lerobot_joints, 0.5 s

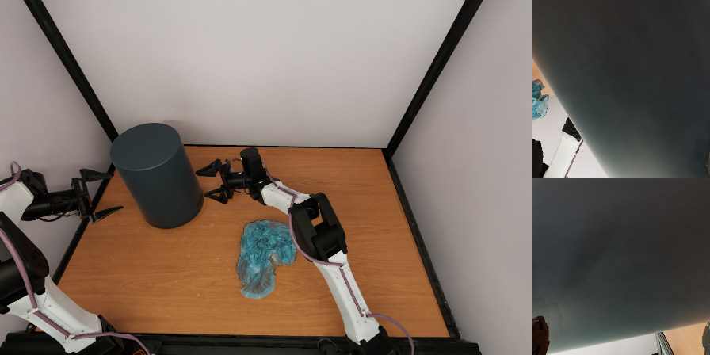R joints 31 146 112 15 -57 86, 462 147 125, -1 98 -17, -22 -17 -96, 90. L joints 36 107 83 -64 68 -60, 374 381 194, 55 -75 -37, 80 35 49, 90. Camera -55 -56 811, 63 0 -78, 2 -100 1
{"right_j1.pos": 31.2, "right_j2.pos": 146.4, "right_j3.pos": 111.8, "right_j4.pos": 15.1, "right_j5.pos": -57.3, "right_j6.pos": 85.6, "right_grip.pos": 100, "left_j1.pos": 35.6, "left_j2.pos": 107.0, "left_j3.pos": 82.6, "left_j4.pos": -64.1, "left_j5.pos": 68.3, "left_j6.pos": -59.9, "left_grip.pos": 100}

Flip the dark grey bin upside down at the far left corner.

{"right_j1.pos": 27.3, "right_j2.pos": 142.5, "right_j3.pos": 111.6, "right_j4.pos": 16.5, "right_j5.pos": -53.9, "right_j6.pos": 85.2, "right_grip.pos": 100, "left_j1.pos": 37.4, "left_j2.pos": 104.4, "left_j3.pos": 81.4, "left_j4.pos": -63.0, "left_j5.pos": 64.4, "left_j6.pos": -59.2, "left_grip.pos": 100}
